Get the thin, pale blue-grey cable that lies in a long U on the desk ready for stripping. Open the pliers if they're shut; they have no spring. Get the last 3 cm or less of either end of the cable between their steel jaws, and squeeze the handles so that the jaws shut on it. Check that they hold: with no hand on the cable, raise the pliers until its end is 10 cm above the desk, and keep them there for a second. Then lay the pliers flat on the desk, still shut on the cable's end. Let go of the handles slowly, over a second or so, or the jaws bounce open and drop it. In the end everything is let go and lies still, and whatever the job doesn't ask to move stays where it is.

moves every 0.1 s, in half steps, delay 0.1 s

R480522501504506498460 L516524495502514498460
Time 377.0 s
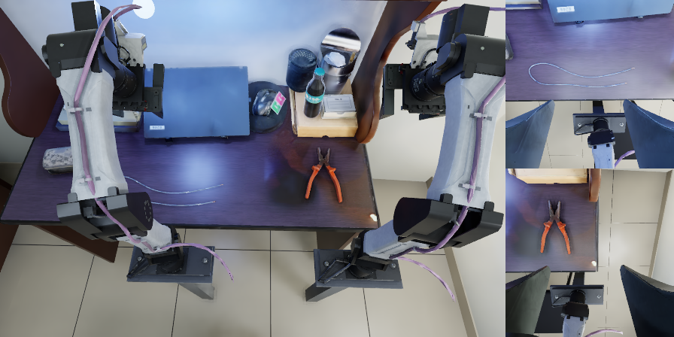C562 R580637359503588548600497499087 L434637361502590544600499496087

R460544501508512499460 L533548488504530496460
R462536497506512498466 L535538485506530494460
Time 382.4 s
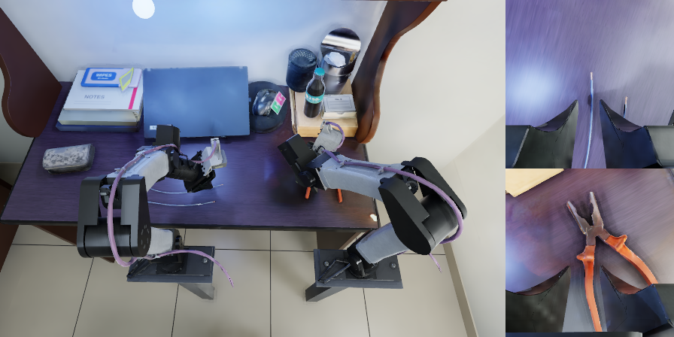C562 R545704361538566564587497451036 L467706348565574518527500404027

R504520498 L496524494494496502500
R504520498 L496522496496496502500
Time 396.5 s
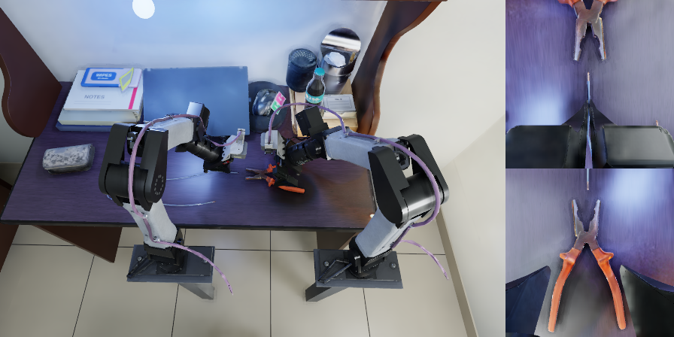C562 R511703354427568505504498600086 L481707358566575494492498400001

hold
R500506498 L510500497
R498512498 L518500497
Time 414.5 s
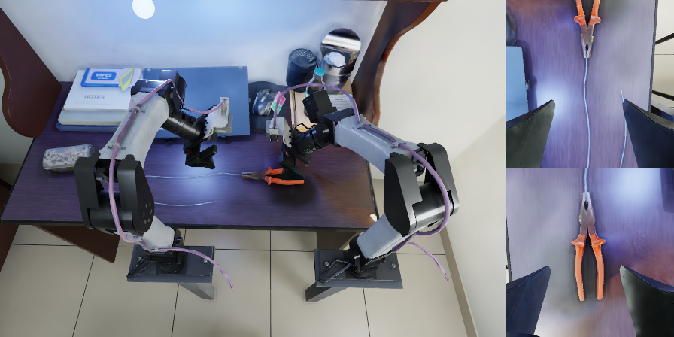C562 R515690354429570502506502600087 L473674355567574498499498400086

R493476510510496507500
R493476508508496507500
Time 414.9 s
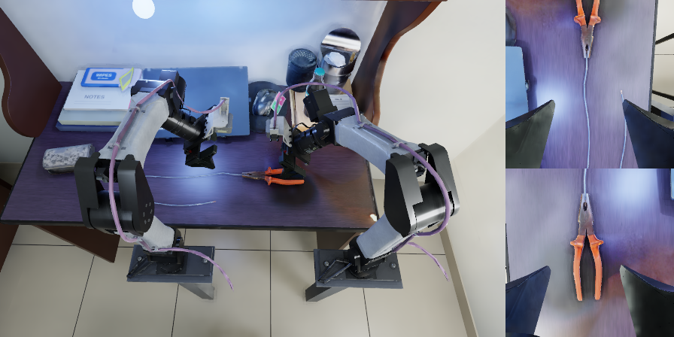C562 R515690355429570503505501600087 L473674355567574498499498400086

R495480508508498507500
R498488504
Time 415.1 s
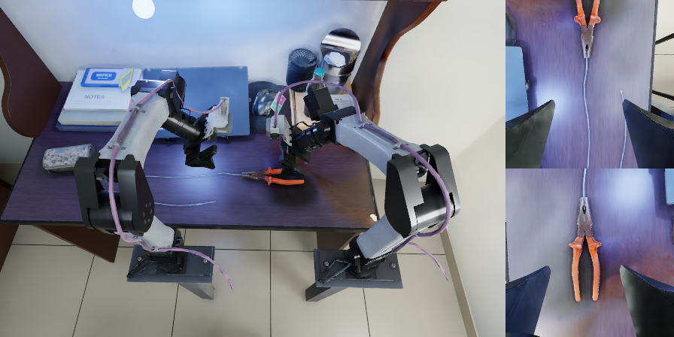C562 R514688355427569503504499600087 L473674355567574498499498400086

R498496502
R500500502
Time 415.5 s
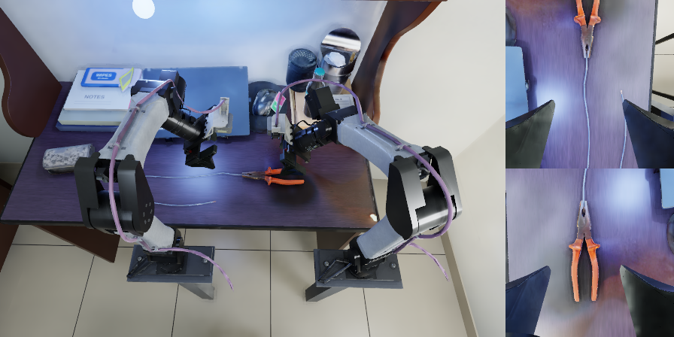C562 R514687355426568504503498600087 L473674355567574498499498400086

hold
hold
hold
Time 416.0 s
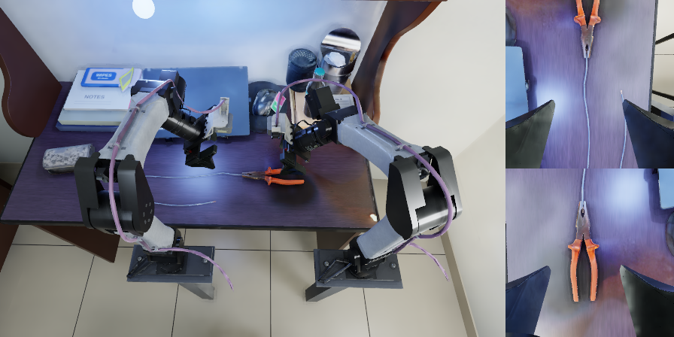C562 R514687356426567504503497600087 L473674355567574498499498400086

hold
hold
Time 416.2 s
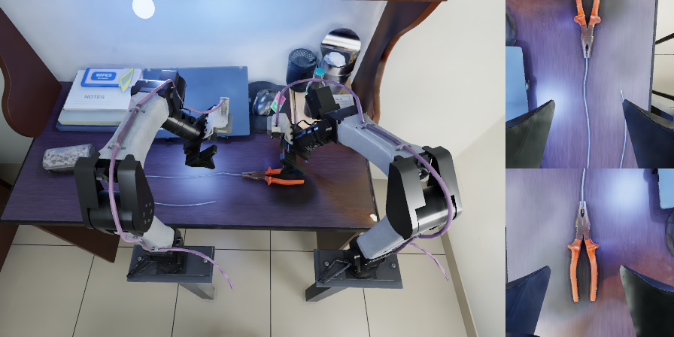C562 R514687356426567504503497600087 L473674355567574498499498400086

hold
hold
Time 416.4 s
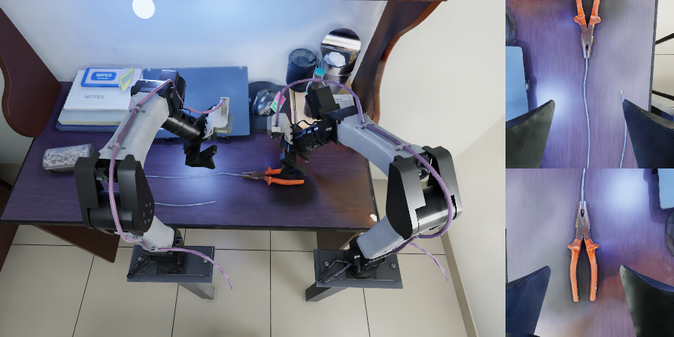C562 R514687356426567504503497600087 L473674355567574498499498400086

hold
hold
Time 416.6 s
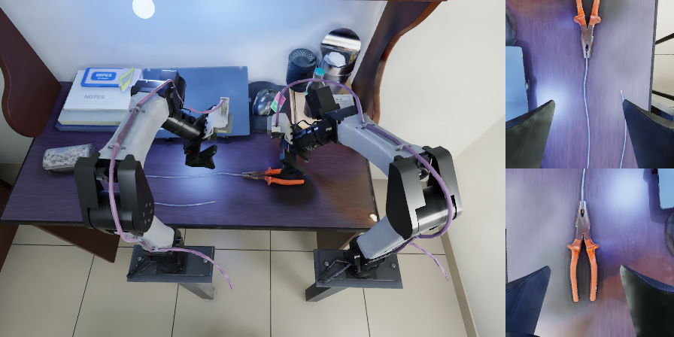C562 R514687356426567504503497600087 L473674355567574498499498400086

done
